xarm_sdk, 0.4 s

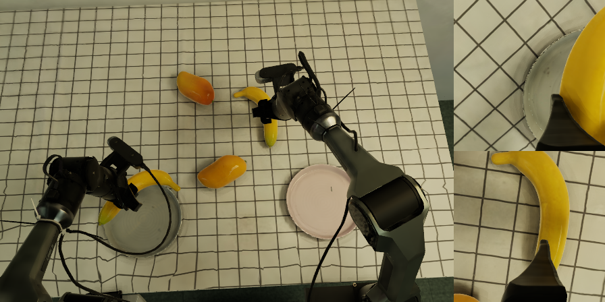R 431 -119 97, 32 2 -95, 15 -99 3, 59. L 247 237 103, 12 -15 -98, -66 -75 4, 34. Camera 23 19 972, 33 -1 -94, -3 -100 0
right.set_servo_cartesian([431.2, -119.5, 97.0, 177.9, -18.3, 9.4])
right.set_gripper_position(503)
left.set_servo_cartesian([246.5, 236.6, 103.4, 177.8, -10.9, -40.9])
left.set_gripper_position(287)

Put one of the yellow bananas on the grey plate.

right.set_servo_cartesian([452.1, -99.0, 91.1, 174.7, -17.8, 9.0])
right.set_gripper_position(525)
left.set_servo_cartesian([223.7, 259.0, 96.9, 175.7, -9.6, -33.9])
left.set_gripper_position(0)
